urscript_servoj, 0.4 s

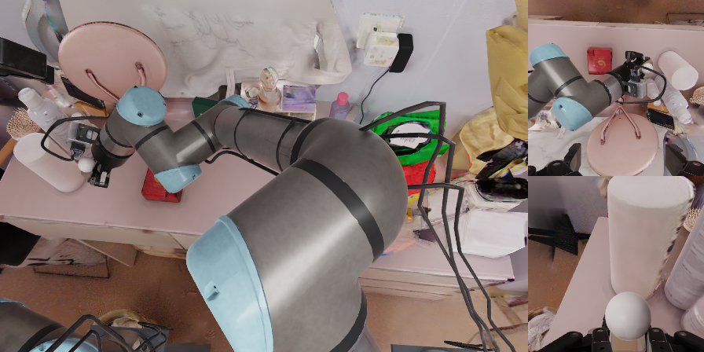R joints 133 -42 81 -155 -58 -226, 406 447 59, -8 64 -76, 99 12 0, 31. L joints 72 -126 112 -102 -83 -15, 371 358 432, 47 -2 -88, 2 100 -1, 88. Camera 74 4 771, 43 5 -90, 6 -100 -3
servoj([2.3192, -0.7344, 1.4167, -2.7087, -1.0189, -3.9492]) # right
rq_move(165) # right
servoj([1.2534, -2.2053, 1.9479, -1.7855, -1.4440, -0.2681]) # left
rq_move(0) # left

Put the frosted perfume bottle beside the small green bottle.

servoj([2.3151, -0.7447, 1.4263, -2.7098, -1.0194, -3.9488]) # right
rq_move(254) # right
